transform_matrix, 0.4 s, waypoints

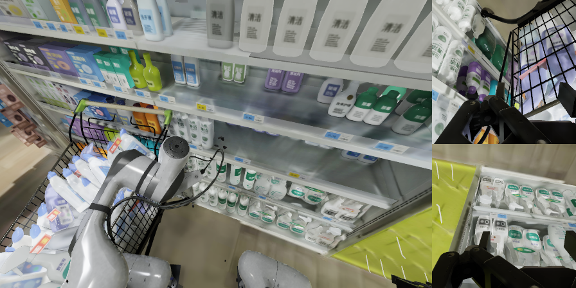R -16 -630 454, 40 -7 -91, 16 99 0, 89. L 327 170 485, 32 32 -89, -64 77 5, 68. Camera -88 -55 1134, 68 3 -73, 3 -100 -1
right matrix: -0.903 0.156 0.400 -0.016 0.141 0.988 -0.066 -0.630 -0.406 -0.003 -0.914 0.454; gripper: 0.089
left matrix: -0.698 -0.642 0.317 0.327 -0.557 0.765 0.323 0.170 -0.450 0.049 -0.892 0.485; gripper: 0.068

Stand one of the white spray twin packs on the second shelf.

right matrix: -0.904 0.155 0.399 -0.016 0.140 0.988 -0.066 -0.630 -0.405 -0.004 -0.914 0.454
left matrix: -0.627 -0.747 0.222 0.254 -0.646 0.657 0.389 0.288 -0.436 0.100 -0.894 0.521
